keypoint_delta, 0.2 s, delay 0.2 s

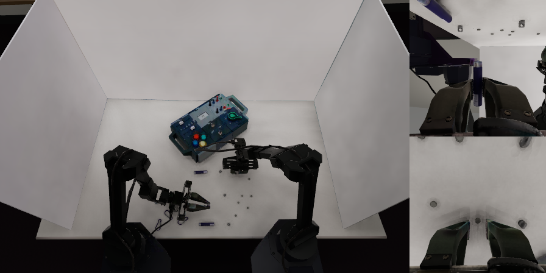R 121 1061 446, -12 99 0, -99 -12 -1, 20. L -13 973 271, 96 25 -15, 15 0 99, 12. Camera 1078, -2 86 51, 100 2 0

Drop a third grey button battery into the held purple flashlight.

R499505499505501499496500499 L500500500498500488501500511
